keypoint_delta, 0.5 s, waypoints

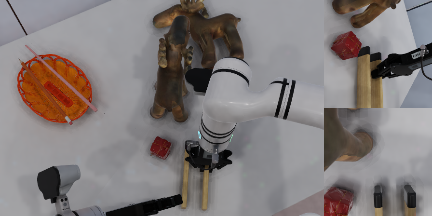R 90 979 205, -1 98 -18, 100 0 -7, 10. L 11 893 123, 82 50 29, 52 -85 -1, 42. Camera 1002, 0 95 32, 100 0 0

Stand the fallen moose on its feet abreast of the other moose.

R501502500481500503519500500 L500500500500500500500500500
